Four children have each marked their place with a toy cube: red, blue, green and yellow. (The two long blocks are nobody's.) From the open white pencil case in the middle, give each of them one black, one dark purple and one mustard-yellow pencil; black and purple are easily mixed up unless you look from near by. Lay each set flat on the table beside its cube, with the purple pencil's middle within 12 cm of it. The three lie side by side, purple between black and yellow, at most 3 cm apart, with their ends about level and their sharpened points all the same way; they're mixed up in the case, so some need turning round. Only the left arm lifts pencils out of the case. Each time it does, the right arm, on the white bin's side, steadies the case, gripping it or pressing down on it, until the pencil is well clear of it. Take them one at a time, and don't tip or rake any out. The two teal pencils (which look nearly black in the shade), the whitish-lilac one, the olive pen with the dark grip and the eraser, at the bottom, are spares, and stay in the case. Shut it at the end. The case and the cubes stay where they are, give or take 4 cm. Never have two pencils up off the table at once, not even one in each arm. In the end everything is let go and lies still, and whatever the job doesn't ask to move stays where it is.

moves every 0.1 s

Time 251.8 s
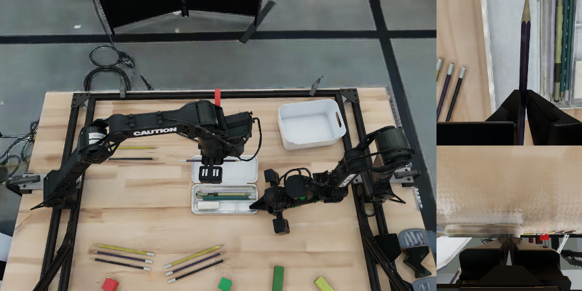C566 R525755308413549490512501401000 L499729336510600500495501400006

R503504500 L474508526
R503503500 L469509528501499502495
R503503500 L463512528500499503495
R503504500 L458513527500499503495
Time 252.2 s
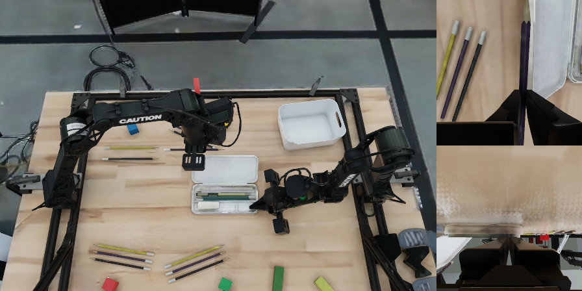C566 R525755308413549490512501401000 L484733348506600501497501400006

R502504500 L454515525501499502495
R503504501 L451517522501498502495
R503504501 L449518518500499503495
R503505500 L448518514500499503495
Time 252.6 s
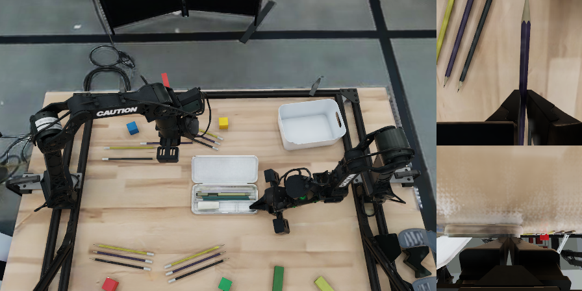C566 R525755308413549490512501401000 L464740355503600501499501400006

R503504500 L447520509500499503495
R503504500 L449520504
R502503500 L453519501499499502495
R503504500 L457517498
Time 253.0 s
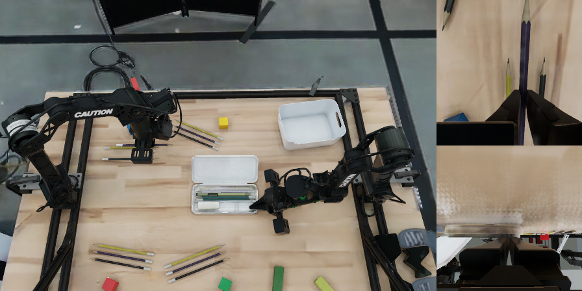C566 R525755308413549490512501401000 L446747356500600501500501400006

R503504500 L463515497500499502495
R503504500 L471513495
R502504500 L479509496
R503505501 L487506498
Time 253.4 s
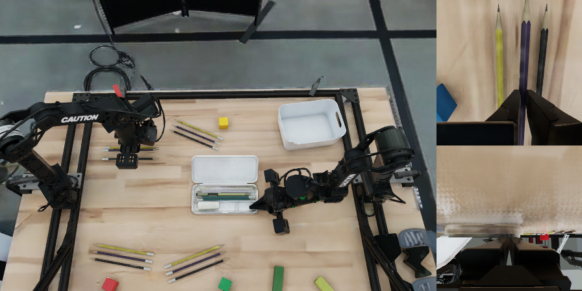C566 R525755308413549490512501401000 L433752354499600500502500400006

R503504501 L495502499
R503504501
R503504500
R503504500
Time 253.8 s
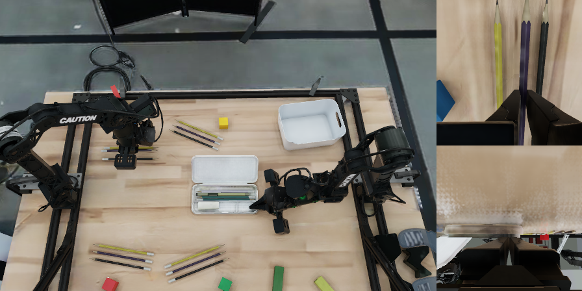C566 R525755308413549490512501401000 L432752354499600500501500400006

R503503500
R503504500
R503504500
R503504500
R503505501
R503504501
R503504501
